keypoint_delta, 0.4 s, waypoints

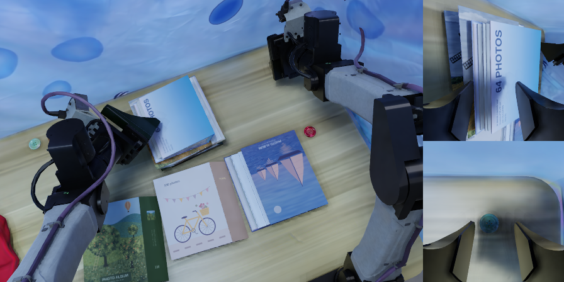R 164 730 453, -27 65 71, 93 0 36, 52. L -145 670 253, 29 50 82, 59 -77 25, 54. Camera 762, -1 95 32, 100 1 0

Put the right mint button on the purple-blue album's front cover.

R499500500495500497503500501 L441415366499500502490504499
